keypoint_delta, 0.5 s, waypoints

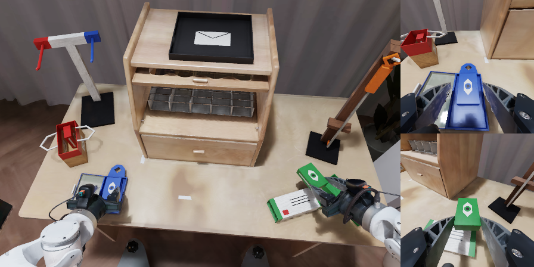R 348 701 300, -38 56 74, 89 -1 46, 50. L -295 759 301, 4 61 79, 100 0 -5, 65. Camera 821, 0 83 56, 100 0 0

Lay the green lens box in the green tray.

R618526490498511482473513482 L500500500505500500496500500
